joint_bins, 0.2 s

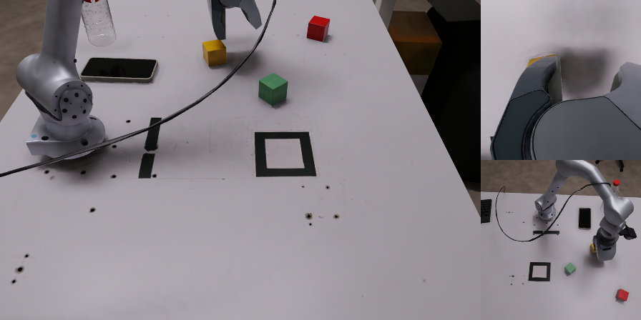R joints 45 116 -87 59 3 36, 269 283 72, -2 6 -100, 99 15 -1, 63. Camera 271 -511 484, 2 70 -72, 100 -3 0

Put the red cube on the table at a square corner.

114 150 88 132 137 155 158
